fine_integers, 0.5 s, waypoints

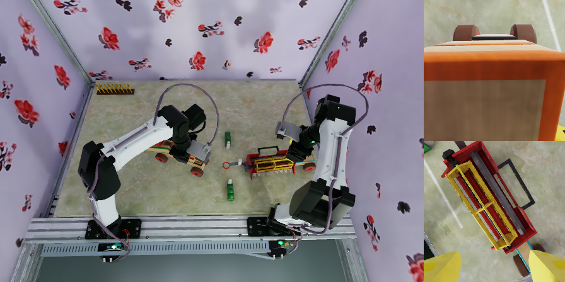R 231 -348 211, 10 23 -97, 91 -41 0, 55. L 246 23 133, -4 -12 -99, -92 40 -1, 31. Camera -121 -44 912, 48 -3 -88, -2 -100 2
23136,-34833,21083,-25091,-16225,-3217,5507,24647,2347,13261,16621,-25493,1199,3125

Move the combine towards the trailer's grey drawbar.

23147,-34838,21089,-25084,-16238,-3221,5422,25717,-2666,13296,20815,-22380,1173,0
